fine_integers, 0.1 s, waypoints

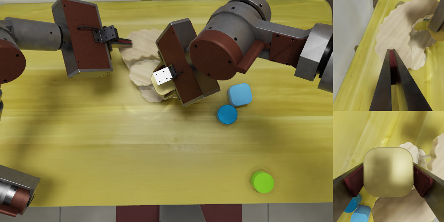R 471 60 134, -17 38 -91, 91 41 1, 59. L 564 157 133, 17 -63 -76, -97 -26 -1, 0. Camera 377 50 742, 4 1 -100, 1 -100 -1
47063,5987,13353,-15017,-23198,-3369,5869,56401,15672,13288,20627,-15904,7743,0

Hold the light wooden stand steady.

47005,5917,11928,-14994,-23187,-3407,5640,56377,15680,13290,20650,-15899,7591,0
